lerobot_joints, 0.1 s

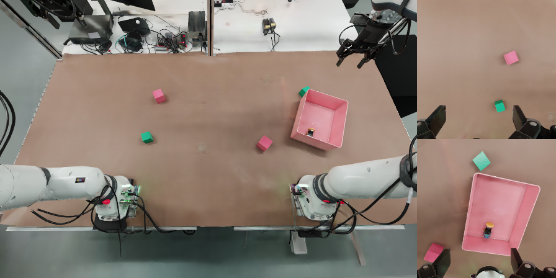R joints -3 0 -5 -103 -2 89 5, 493 -597 377, -24 -2 -97, -17 -98 6, 79. L joints 2 -9 -7 -90 0 85 -8, 503 491 555, 6 2 -100, 7 -100 -1, 85. Camera -52 20 935, 35 1 -94, 0 -100 -1
{"right_j1.pos": -2.8, "right_j2.pos": -0.2, "right_j3.pos": -4.7, "right_j4.pos": -103.2, "right_j5.pos": -2.0, "right_j6.pos": 89.4, "right_j7.pos": 4.6, "right_grip.pos": 93, "left_j1.pos": 2.1, "left_j2.pos": -9.4, "left_j3.pos": -7.1, "left_j4.pos": -90.1, "left_j5.pos": 0.0, "left_j6.pos": 84.9, "left_j7.pos": -8.2, "left_grip.pos": 100}

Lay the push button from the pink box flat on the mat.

{"right_j1.pos": -3.6, "right_j2.pos": -4.1, "right_j3.pos": -5.5, "right_j4.pos": -113.0, "right_j5.pos": -0.1, "right_j6.pos": 94.1, "right_j7.pos": 6.6, "right_grip.pos": 91, "left_j1.pos": 2.1, "left_j2.pos": -9.4, "left_j3.pos": -7.1, "left_j4.pos": -90.1, "left_j5.pos": 0.0, "left_j6.pos": 84.9, "left_j7.pos": -8.2, "left_grip.pos": 100}
